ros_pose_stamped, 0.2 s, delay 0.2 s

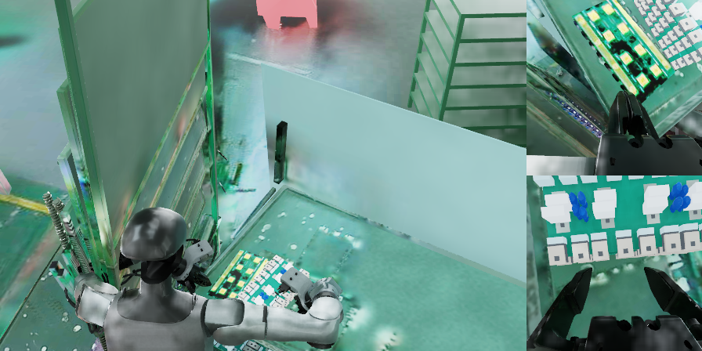R 247 -244 12, 29 48 -83, 84 -54 -2, 74. L 286 -15 22, 28 -57 -77, -81 -57 13, 0. Camera -781 -341 1337, 75 13 -65, 17 -99 0
right_pose: {position: {x: 0.2466, y: -0.2444, z: 0.0125}, orientation: {x: -0.841, y: -0.457, z: -0.251, w: 0.148}}
right_gripper: {position: 0.0741}
left_pose: {position: {x: 0.2855, y: -0.0151, z: 0.0221}, orientation: {x: 0.844, y: -0.417, z: 0.266, w: 0.209}}
left_gripper: {position: 0.0000}

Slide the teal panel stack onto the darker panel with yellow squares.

right_pose: {position: {x: 0.2517, y: -0.2420, z: 0.0183}, orientation: {x: -0.835, y: -0.461, z: -0.263, w: 0.147}}
right_gripper: {position: 0.0736}
left_pose: {position: {x: 0.2911, y: -0.0207, z: 0.0328}, orientation: {x: 0.836, y: -0.414, z: 0.286, w: 0.218}}
